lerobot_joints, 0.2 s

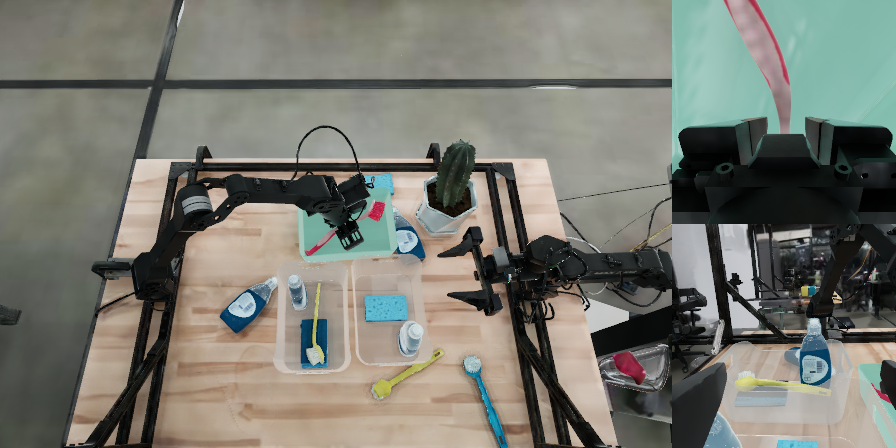R joints 2 5 1 5 -5 3, -23 -215 211, -11 99 3, 99 12 -4, 80. L joints 21 132 96 -37 -3 -4, 181 -12 20, 14 -30 -94, 91 42 0, 32. Camera -297 13 1043, 42 0 -91, 0 -100 0
{"right_j1.pos": 2.3, "right_j2.pos": 5.0, "right_j3.pos": 1.5, "right_j4.pos": 4.6, "right_j5.pos": -4.6, "right_j6.pos": 3.1, "right_grip.pos": 100, "left_j1.pos": 21.3, "left_j2.pos": 131.7, "left_j3.pos": 95.5, "left_j4.pos": -36.6, "left_j5.pos": -2.6, "left_j6.pos": -3.6, "left_grip.pos": 40}

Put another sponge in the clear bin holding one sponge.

{"right_j1.pos": 2.3, "right_j2.pos": 5.0, "right_j3.pos": 1.5, "right_j4.pos": 4.6, "right_j5.pos": -4.6, "right_j6.pos": 3.1, "right_grip.pos": 100, "left_j1.pos": 21.3, "left_j2.pos": 131.7, "left_j3.pos": 95.5, "left_j4.pos": -36.5, "left_j5.pos": -2.6, "left_j6.pos": -3.6, "left_grip.pos": 45}
